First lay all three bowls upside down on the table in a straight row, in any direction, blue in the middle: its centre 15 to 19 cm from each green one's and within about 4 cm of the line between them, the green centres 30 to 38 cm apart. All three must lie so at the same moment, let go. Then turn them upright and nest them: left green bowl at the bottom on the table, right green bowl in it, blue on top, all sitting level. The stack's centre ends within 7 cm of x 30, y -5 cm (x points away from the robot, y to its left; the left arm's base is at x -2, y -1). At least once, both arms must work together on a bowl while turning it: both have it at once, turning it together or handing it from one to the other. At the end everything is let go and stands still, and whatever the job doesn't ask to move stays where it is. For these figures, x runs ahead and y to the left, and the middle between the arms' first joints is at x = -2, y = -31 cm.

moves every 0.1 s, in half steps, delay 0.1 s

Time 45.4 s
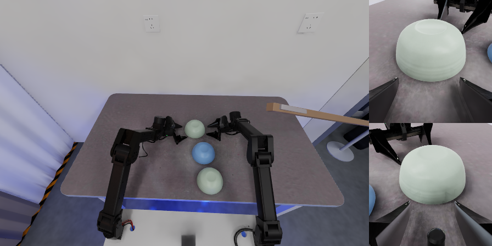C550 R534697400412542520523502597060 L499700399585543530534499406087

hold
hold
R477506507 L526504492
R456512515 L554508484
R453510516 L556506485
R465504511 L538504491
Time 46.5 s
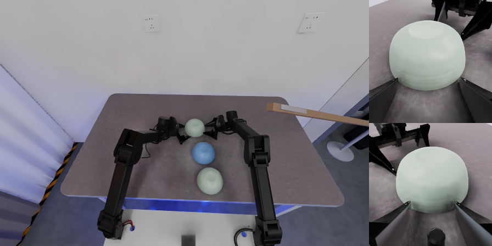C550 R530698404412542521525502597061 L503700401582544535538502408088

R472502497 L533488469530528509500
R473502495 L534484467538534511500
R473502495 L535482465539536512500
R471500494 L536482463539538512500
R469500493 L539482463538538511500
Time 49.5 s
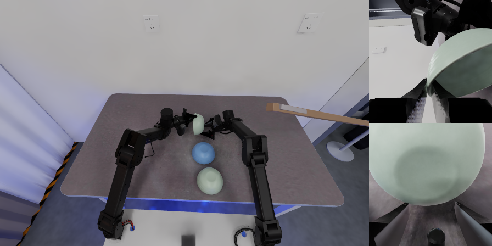C550 R525696402412543519522503597062 L516668403593513536486599501005

L426510434503500565495
R499520495 L414504438509496566495
R497524493493502496500 L405504437513496567495
R500522496495502497500 L401506433513498567495
R501514498 L397510430513498567495
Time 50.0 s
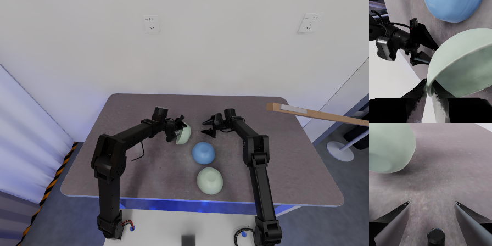C550 R526694403411542520522501597062 L499671385575556535440580501005

R503508499 L393512430513498567495
R502506501 L395514429512498566495
R502504501 L398516429512500566495
L399518432512500566495
L400520434513500567495
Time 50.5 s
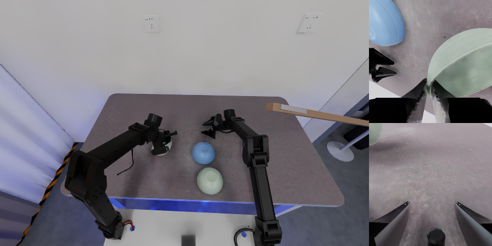C550 R526695403412543520523502597062 L476675366538584538408540504005

L407520441513498567495
L411518446513498567495
L424514459513498559495
L434510469513498552495
L455502485511498540495
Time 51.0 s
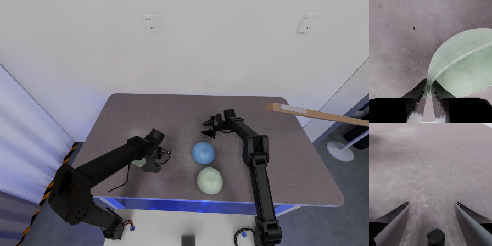C550 R526695403412543520523502597062 L458683351496591542401492506005

L466496494510498530495
L480492502510498515495
L488490504508498507495
L493486508507498504495
L494486510508498502495
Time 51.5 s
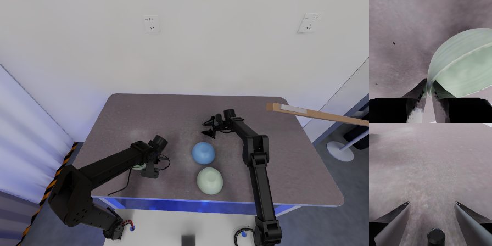C550 R526695403412543520523502597062 L454684348482588544403477507005

L494486510506498501495
L494486510506498501495
L495488509506498501495
L497492505
L500496504
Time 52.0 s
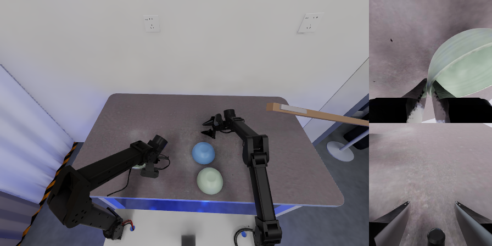C550 R526695403412543520523502597062 L453683348481587545403476505005

hold
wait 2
L497514505505500499495
L494528510512500496495
L495538509509500496495
L500538507507502497495
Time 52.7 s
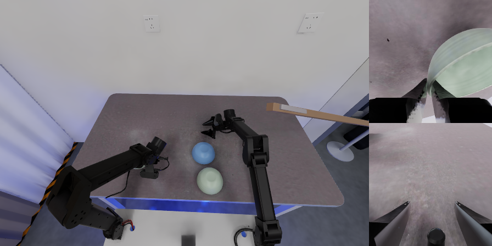C550 R526695403412543520523502597062 L452686349482585549403477504005

L501530505
L501524503
L502512501
L501506498
L500504496500500500517
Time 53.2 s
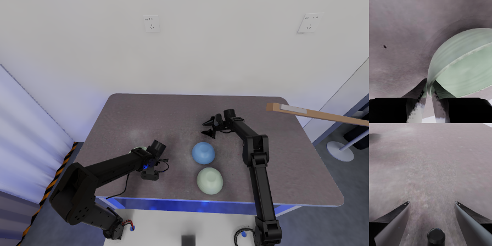C550 R526695403412543520523502597062 L452691351483584551403478503005

L500504496500500500517
L500504496499500502513
L502504497
hold
hold
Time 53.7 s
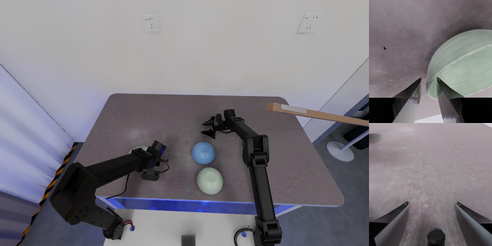C550 R526695403412543520523502597062 L452692350482584552403477503021

hold
L500476500498500499509
L500450500498500499509
L500430500501500498519
L499426497498500499515
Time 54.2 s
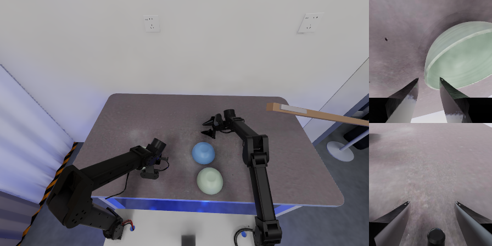C550 R526695403412543520523502597062 L452685351483584552403478503032

L498456496497500501508
L499486495
L499504495
hold
hold
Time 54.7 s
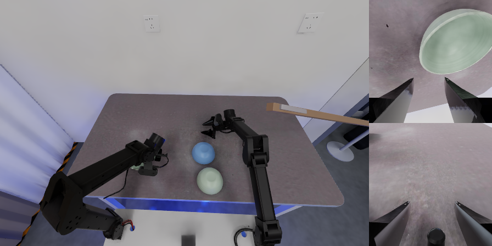C550 R526695403412543520523502597062 L452678350482584552403477503043

hold
L508500495494492491500
L515502490490484482500
L528502482485472467500
L533504476480462460500
L541506471476458455508
L545506469477456453508
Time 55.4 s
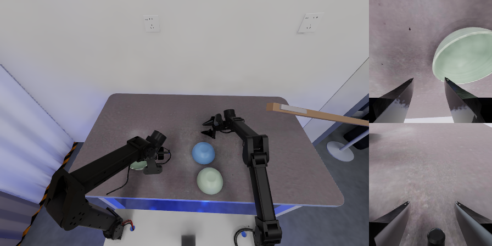C550 R526695403412543520523502597062 L457678347491591540401495487044

L549508466477456453511
L551508466477456453507
L556510462475456452510
L559510461475456452507
R506484478 L562510463475456452509
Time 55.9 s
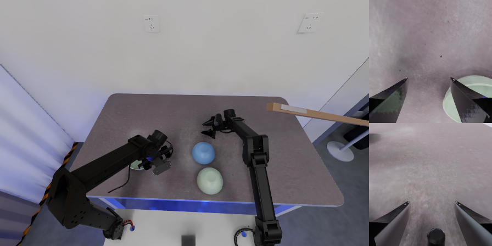C550 R526695403412543520523502597062 L467681339512596524414523454061

R512466458500498500500 L564510464476456450506
R523442427503494499500 L567510463476456450510
R531430407506492501500 L568510464476456450507
R538442387503492502500 L572510466479456450510
R537456382503492502500 L571510468479456450507
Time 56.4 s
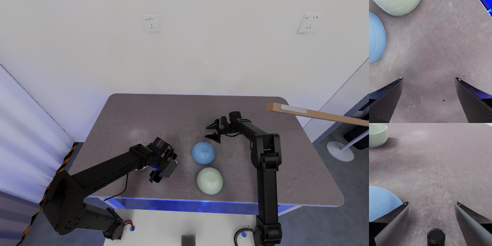C550 R531687387412543517521504598062 L480685330538591516446536424075

R537468377503492502500 L573510469477456449509
R537476377504492500500 L573508472478456447506
R536484375504494500500 L572508474478456447505
R535492374503494502500 L573506476478456447500
R534502375505492503500 L572506478478456447500
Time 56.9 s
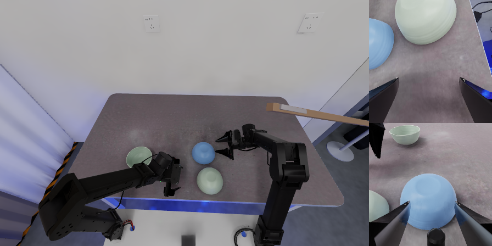C550 R540682358411544514517503598062 L494691321562576519487533406086

R532512374503492502500 L570504482480454448500
R526526376503492502500 L567504487481452446500
R523536378503492502500 L565504490481452446500
R515542399506492501500 L555500494483458450500
R508546418506492501500 L549494497486462454500
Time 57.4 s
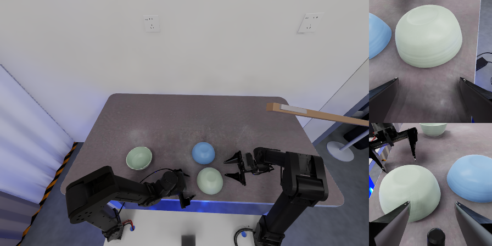C550 R548688329410542511513503599062 L508699314576557531528514405087

R501540444505494499500 L537490501490472463500
R500534462504494498500 L526488504493478473500
R500516484 L513486506499488483500
R501506491 L506486506500494488500
R500498496 L503488507502496492500
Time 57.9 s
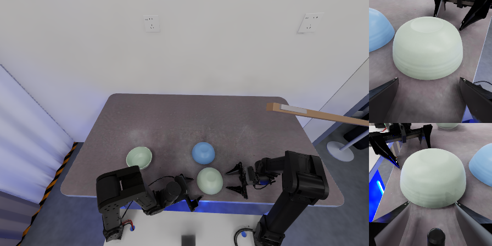C550 R548696319410542509510501600062 L514700313580545539544500410087

R500498496 L502490504
R499498495 L502490504
R499498495 L502490504
R500498496 L501492503
L501496503
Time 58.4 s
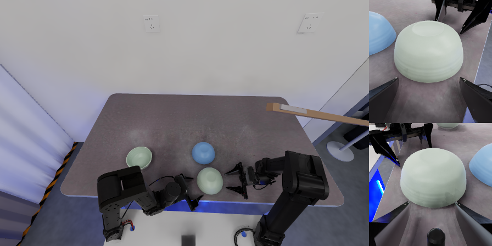C550 R548696319410542508509500600062 L514699313580543541545500411087

hold
hold
hold
hold
R483512508 L522506499
R466522517 L546514498
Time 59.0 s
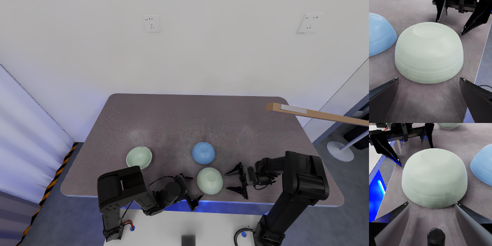C550 R548696319410542508509501600062 L515698313580543541545500411087

R465516516 L544512494
R474506512 L529506494
R477502500 L524502484497510501500
R479502496 L527500474497516501500
R483502494 L527496472501520503500
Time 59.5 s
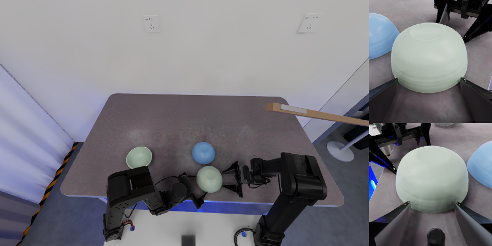C550 R544698322411543511512500599062 L518700317576542549552503415088

R483500494 L528494470504524505500
R482500491498496503500 L526490469517530510500
R482500491498496503500 L527486467528536515500
R482498491498494503500 L528482466535542519500
R481498489495494504500 L529480464537544520500
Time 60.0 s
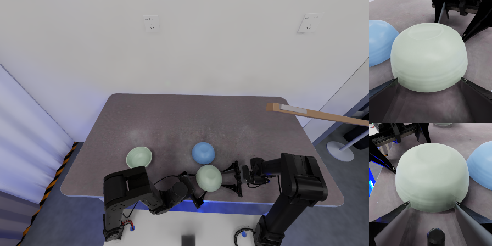C550 R544698323411544512513499599062 L518699318575543551549516414089

R481498486495494504500 L533480461537546520500
R479496485497494505500 L534482460537548520500
R479496485497494505500 L535484458534550521500
R479494485497494505500 L535488458534550521500
R479494485496494507500 L535492458534552521500
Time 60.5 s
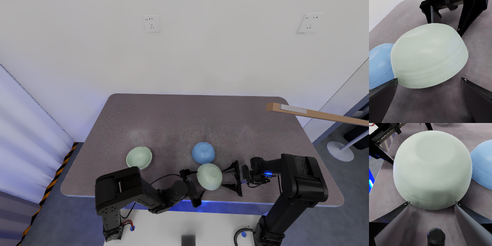C550 R544698323412545512513499599062 L517694320573542554532548418089

R478494487497494510500 L533496457535552519500
R478492487497494510500 L535496458536552517493
R478490487497494510500 L536492463537550516493
R478486487498494511500 L539484467536548515479
R479484488497494512500 L541478467535546512482
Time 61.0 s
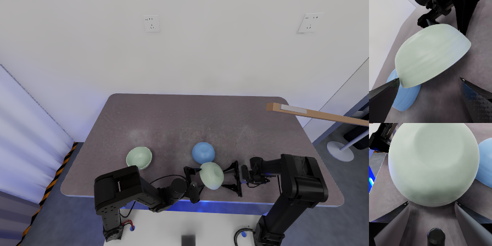C550 R544699323412547511512499599063 L520688322576533555514575436080

R478480489497496512500 L546474467536544510472
R481478493499496513500 L543476472538538511480
R484476500501498514500 L536480480539530512472
R486474503501500514500 L531484484539524512481
R487472506503502514500 L525486485540520511475
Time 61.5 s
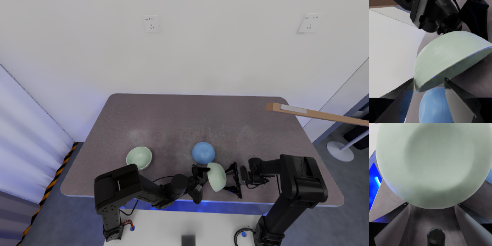C550 R543699320413548507509502600063 L528676323585517550502593464038

R488470509503502514500 L523486486541518509483
R490472508503502514500 L521488485541516509480
R491474506502502515500 L521490485541514509488
R493476508503502514500 L514502485525510508488
R493480508503500511500 L509508485510508506494
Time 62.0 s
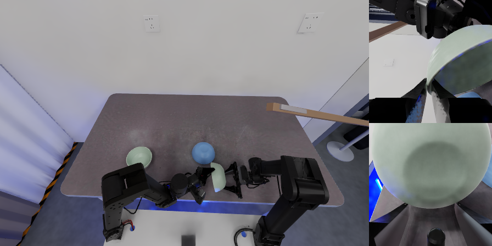C550 R542697320412547507509502600062 L531669323587503548499600496006

R493482508503500511500 L506512487501506505495
R493482508503502511500 L505514489499506506495
R492484505503502511500 L505516489499506506495
R492486505501502510500 L502514489497506520495
R494486506501502510500 L501510491497506531495
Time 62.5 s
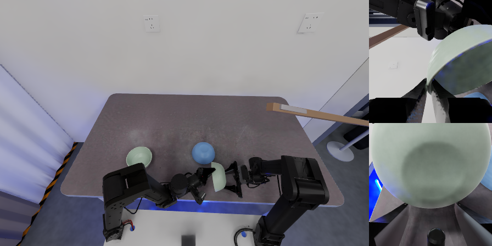C550 R542696320411545508509501600062 L532668323588502548498600500005

R495492504 L483508497498506550495
R501500503 L466510503499506563495
R503504502 L442506514499504567495
R505512496498498492500 L430492527501502564495
R505514496498498492500 L412488533504502563495
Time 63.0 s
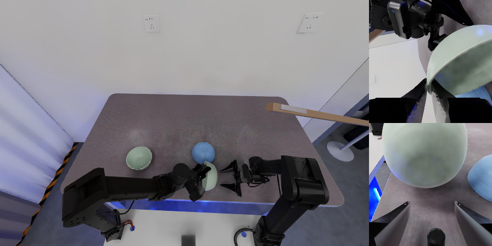C550 R541693321408539509510501599062 L525667324581537545459591499005

R505512496500498493500 L402490534504504563495
R502508497 L391492537502504562495
R501504498 L386492538502504562495
L381494538502504562495
L377494540504504563495
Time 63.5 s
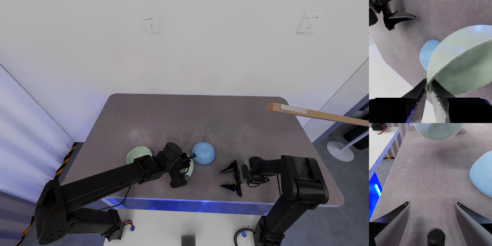C550 R542695321410542508510501600062 L501664333555571544421561500005

L375496541505504561495
L375498541505504561495
L380504539504504563495
L387504539505506564495
L397510535505506564495
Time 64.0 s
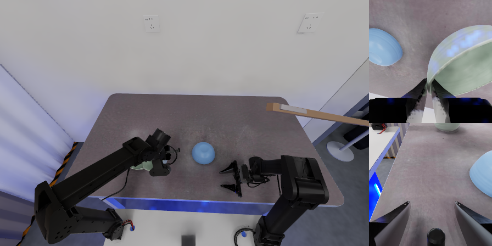C550 R542695321410542508509501600062 L474665342517588544402518502005

L402512534505504564495
L420518528506502553495
L432520524505502543495
L455526517504502524495
L470526515504502512495
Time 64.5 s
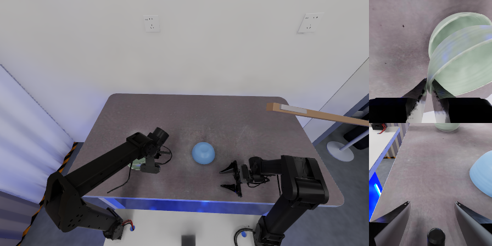C550 R542695321410542508509501600062 L456671347483588544402479505005

L486512512
L492498509
L494492506
L492494505
L492494505
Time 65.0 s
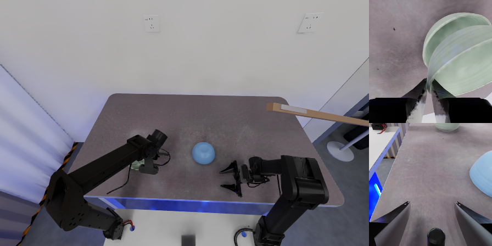C550 R542695321410542508509501600062 L454675349482587545403477505005

L492492505
L495494504
L496496502
hold
hold
